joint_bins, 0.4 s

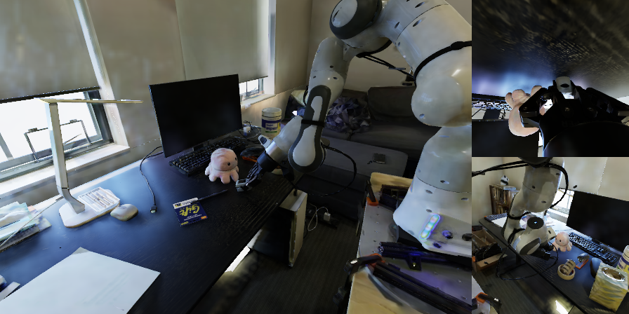R joints -42 50 24 -139 -28 213 -27, 549 -19 23, 56 28 -78, -43 90 1, 35. Camera 163 628 507, 50 -75 -43, -85 -53 -5

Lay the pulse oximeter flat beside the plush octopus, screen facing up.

125 128 131 128 130 126 126 0
